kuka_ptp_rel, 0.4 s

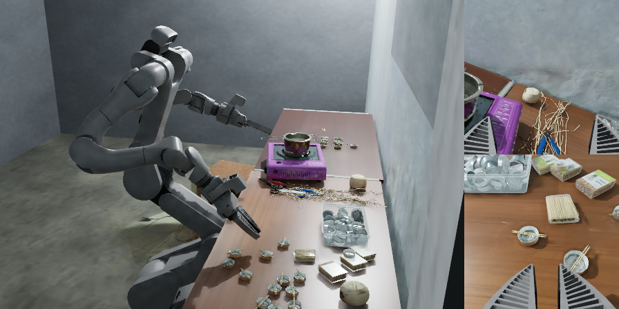R joints -117 -38 22 -144 61 -53 -25, 250 -306 63, 67 5 -74, 8 -100 0, 27. L joints 141 -18 -9 -168 -17 31 -11, 220 258 245, 94 0 -34, 12 -94 32, 119. Base. Camera 455 -1729 866, -19 92 -34, 98 20 0

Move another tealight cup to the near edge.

R: PTP_REL {A1 8.02, A2 2.15, A3 -1.97, A4 5.48, A5 3.26, A6 -2.63, A7 -6.35}
R: GRIP(52.7)
